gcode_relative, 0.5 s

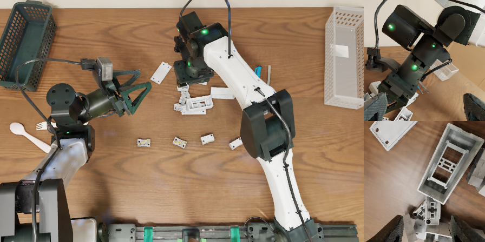R 440 12 70, 1 26 -97, 32 -92 -24, 43. L 360 123 243, 51 -86 -1, -74 -45 50, 68. Camera 26 34 899, 33 -1 -94, -1 -100 1

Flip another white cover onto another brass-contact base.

T1 G91 G1 X-11.7 Y-2.1 Z-11.2 A-0.2 B0.5 C-0.6 S41.4
T2 G91 G1 X0.0 Y0.0 Z0.4 A0.0 B-0.2 C0.0 S69.5
